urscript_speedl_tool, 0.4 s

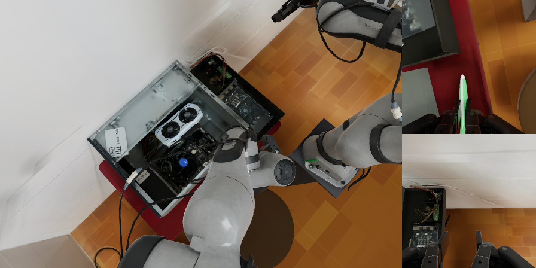R 249 664 568, -27 93 26, 70 0 71, 42. L 160 981 162, -16 95 27, 50 31 -81, 10. Camera 997, 0 97 26, 100 0 0

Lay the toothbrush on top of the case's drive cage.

speedl(in_tool([0.000, 0.000, 0.000, 0.00, 0.00, 0.00]), a=5) # right
rq_move(136) # right
speedl(in_tool([0.004, -0.015, -0.150, -0.02, -0.03, -0.10]), a=5) # left
rq_move(254) # left
